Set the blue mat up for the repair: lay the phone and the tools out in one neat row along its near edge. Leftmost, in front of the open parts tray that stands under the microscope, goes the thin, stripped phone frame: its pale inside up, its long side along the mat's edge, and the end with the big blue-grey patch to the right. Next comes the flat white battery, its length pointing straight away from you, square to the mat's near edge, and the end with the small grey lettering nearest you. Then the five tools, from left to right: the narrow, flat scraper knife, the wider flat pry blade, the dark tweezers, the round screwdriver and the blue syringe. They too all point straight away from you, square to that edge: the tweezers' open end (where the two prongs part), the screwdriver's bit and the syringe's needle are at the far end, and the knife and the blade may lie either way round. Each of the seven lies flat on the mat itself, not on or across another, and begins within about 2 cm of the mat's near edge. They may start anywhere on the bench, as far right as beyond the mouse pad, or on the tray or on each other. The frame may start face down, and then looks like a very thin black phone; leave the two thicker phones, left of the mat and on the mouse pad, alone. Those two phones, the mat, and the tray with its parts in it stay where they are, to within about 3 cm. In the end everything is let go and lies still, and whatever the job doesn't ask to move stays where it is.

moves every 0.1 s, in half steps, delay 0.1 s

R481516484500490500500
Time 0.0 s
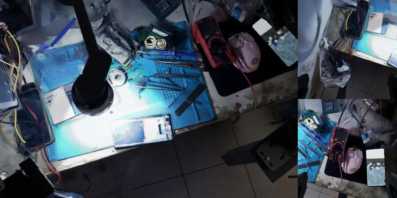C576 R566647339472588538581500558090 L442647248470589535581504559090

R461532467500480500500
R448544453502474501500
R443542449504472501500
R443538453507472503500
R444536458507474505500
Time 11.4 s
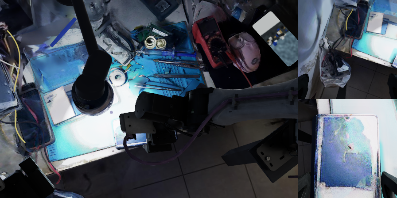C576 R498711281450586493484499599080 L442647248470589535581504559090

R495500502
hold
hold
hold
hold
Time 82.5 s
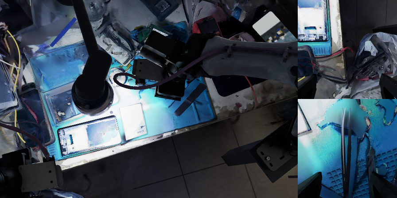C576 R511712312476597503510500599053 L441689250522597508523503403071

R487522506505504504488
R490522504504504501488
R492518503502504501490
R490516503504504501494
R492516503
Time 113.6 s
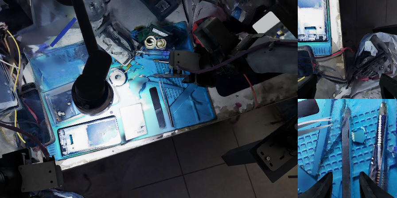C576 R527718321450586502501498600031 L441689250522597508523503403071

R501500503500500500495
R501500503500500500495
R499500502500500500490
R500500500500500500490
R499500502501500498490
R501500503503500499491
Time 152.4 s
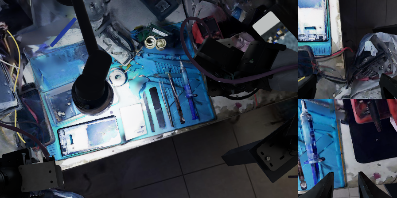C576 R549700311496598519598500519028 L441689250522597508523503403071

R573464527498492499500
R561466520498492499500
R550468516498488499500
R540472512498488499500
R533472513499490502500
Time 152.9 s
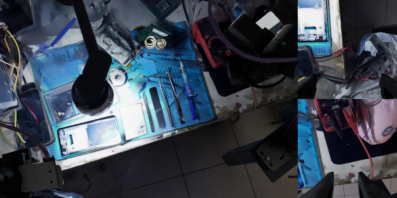C576 R561695316499598518598498518028 L441689250522597508523503403071

R526468515502492505500
R516468515504492506500
R510470513504492506500
R507472514504492506500
R508474512503494508500
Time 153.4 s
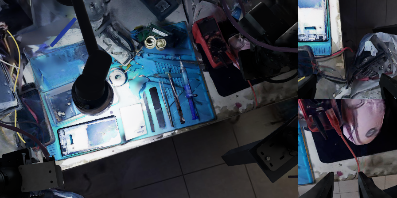C576 R567693319500599517598497520028 L441689250522597508523503403071

R506472513503494508500
R506472513503496508500
R500474511506496507500
R497478507506496507500
R496480505506496507500
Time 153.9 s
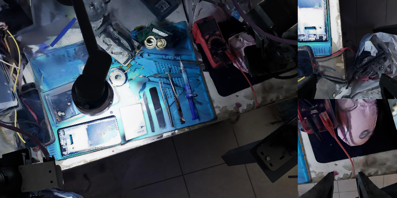C576 R570692320500599516598497521028 L441689250522597508523503403071

R493480506506496507500
R493482506506498507500
R493482506506498507500
R493484506504498506500
R496488505
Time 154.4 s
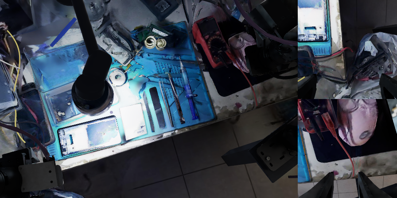C576 R570690320498598518598498522028 L441689250522597508523503403071

R499496504
hold
hold
hold
hold
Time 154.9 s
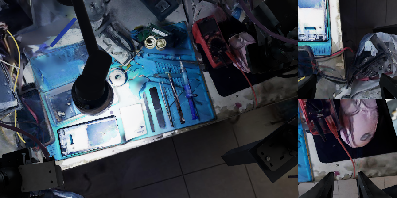C576 R569689321497598518597499523028 L441689250522597508523503403071

hold
hold
hold
hold
hold
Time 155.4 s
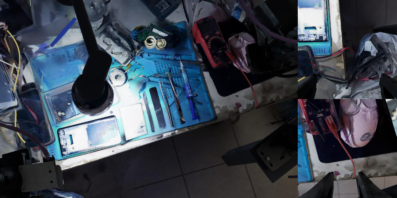C576 R569689321496598518597499523028 L441689250522597508523503403071

hold
hold
hold
hold
hold
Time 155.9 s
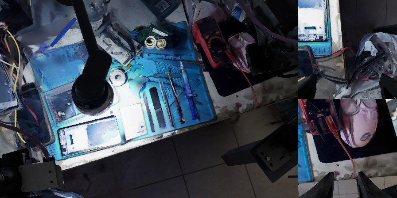C576 R569689321496598518597499523028 L441689250522597508523503403071

done
